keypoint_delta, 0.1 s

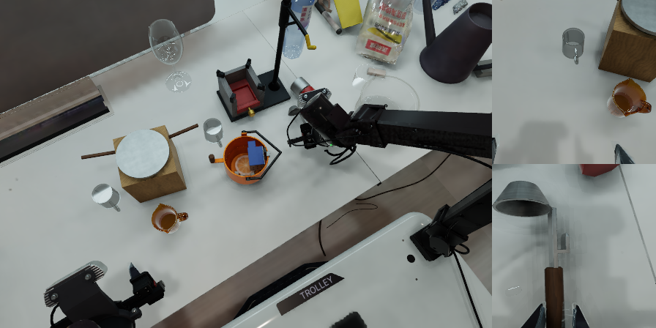R 174 727 379, -10 87 48, 96 -4 28, 11. L -226 563 11, -40 63 66, 86 0 52, 77. Camera 771, 0 93 37, 100 -1 0

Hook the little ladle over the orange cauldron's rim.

R464455484528495517501486520 L500500500504500502496500498
